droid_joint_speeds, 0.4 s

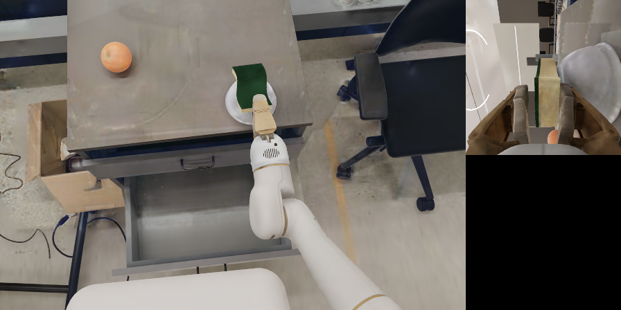R joints -21 -1 47 130 -147 46 -114, 531 -160 88, 100 4 0, 0 0 -100, 35. Camera 157 -63 929, 30 -3 -95, -9 -100 0

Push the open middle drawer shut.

[-0.09, -0.17, 0.08, 0.17, -0.02, -0.01, 0.15, 0.79]
